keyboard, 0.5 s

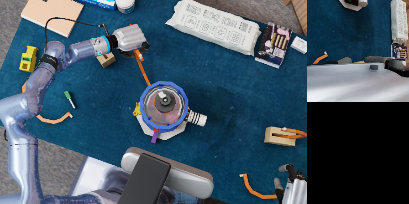R 374 1079 -39, -34 76 55, 30 -47 83, 22, tips -23 85 132, -28 125 132, -29 84 76, -47 87 73, -63 88 64. L -59 1218 376, 23 87 -44, 89 -1 45, 9, tips 31 92 130, 36 121 128, 36 85 76, 53 87 71, 71 91 66. Camera 1363, 0 99 17, 100 0 0

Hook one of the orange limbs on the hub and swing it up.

R> z7 L> d9 r3 s16 x9
